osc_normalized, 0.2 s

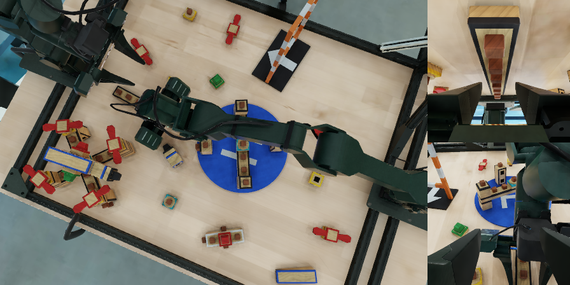R 2 -223 200, 1 88 -47, 100 -1 0, 48. L 37 -210 30, -8 -70 -71, 99 -11 0, 47. Camera 158 31 766, -14 -7 -99, -38 93 -1

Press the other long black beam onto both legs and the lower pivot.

[0.000, 0.000, 0.000, 0.000, 0.000, 0.000, -0.24, -0.001, -0.025, -0.037, -0.001, 0.000, -0.005, 0.48]
